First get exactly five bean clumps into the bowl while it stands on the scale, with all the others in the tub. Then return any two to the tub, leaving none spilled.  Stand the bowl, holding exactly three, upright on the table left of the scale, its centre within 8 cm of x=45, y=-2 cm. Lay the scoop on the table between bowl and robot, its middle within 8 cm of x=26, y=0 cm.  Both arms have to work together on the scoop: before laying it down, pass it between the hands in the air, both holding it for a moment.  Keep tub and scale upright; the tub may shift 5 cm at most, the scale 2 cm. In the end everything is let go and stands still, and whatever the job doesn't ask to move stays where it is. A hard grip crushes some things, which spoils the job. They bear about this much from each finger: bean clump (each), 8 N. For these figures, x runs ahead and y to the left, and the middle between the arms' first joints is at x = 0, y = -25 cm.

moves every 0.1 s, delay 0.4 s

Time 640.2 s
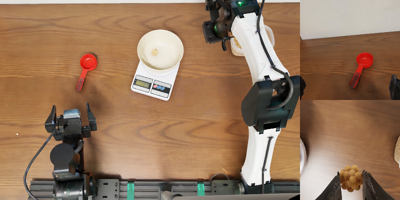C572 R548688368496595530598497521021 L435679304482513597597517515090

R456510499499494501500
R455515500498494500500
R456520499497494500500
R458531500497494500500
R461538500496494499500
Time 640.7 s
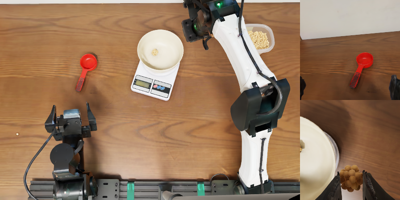C572 R530681368490593536595499530021 L435679304482513597597517515090

R465542502497495499500
R475548504496497499500
R485549504496499498500
R493551502494500497500
R496553499493500497500
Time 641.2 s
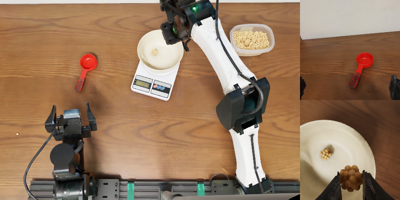C572 R513685367485592535593500538021 L435679304482513597597517515090

R497550498493500497500
R498546496493499497500
R498542496494499497500
R498540496494499497500
R498540496494499497500
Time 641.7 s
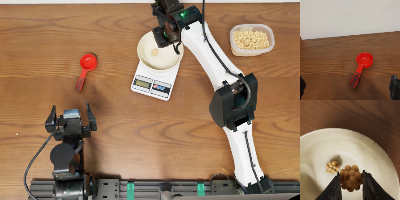C572 R508693370484592536592501539021 L435679304482513597597517515090

R498541495494499497500
R498540495494499497500
R499540495494499497500
R498537495494499497500
R498535494494499497500
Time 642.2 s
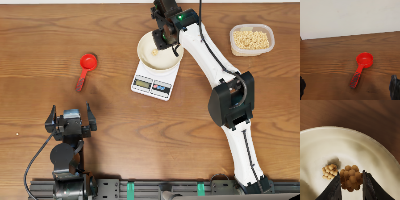C572 R508698370484592535592501539021 L435679304482513597597517515090

R499532494494499497500
R499530494495499497500
R498529494495499497500
R498529494495499497500
R499526495496499498500
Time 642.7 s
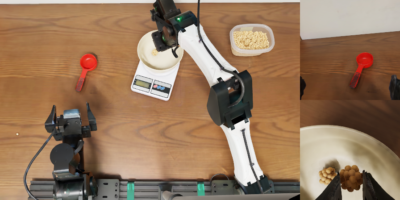C572 R508701371485593534592501539021 L435679304482513597597517515090

R500517496497499498500
R501506499
R500498501
R500497501
R500496501
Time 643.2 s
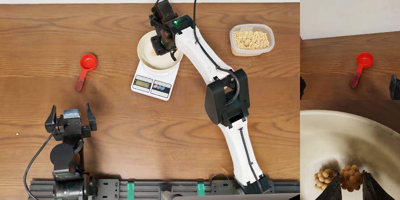C572 R507708369487595530592501540021 L435679304482513597597517515090

R500496501
R500497501
R499496501
R499496502
R499496502
R500498501
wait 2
R500501500500500500508
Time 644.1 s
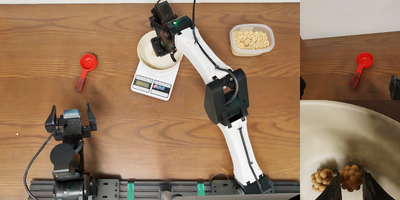C572 R507709369487595529592501540021 L435679304482513597597517515090

R500501500500500500508
R500501500500500500505
hold
hold
hold
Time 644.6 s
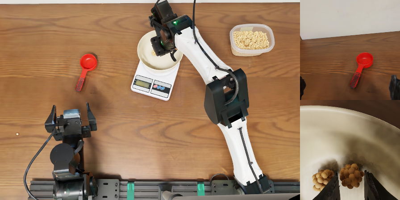C572 R507709369487595529592500540026 L435679304482513597597517515090

R500491501502500501500
R499481502504500502500
R499467503506500503500
R499454503509500504500
R501435502510500504500
R504419501511500505500
R517426502509502504500
R530437505508504503500
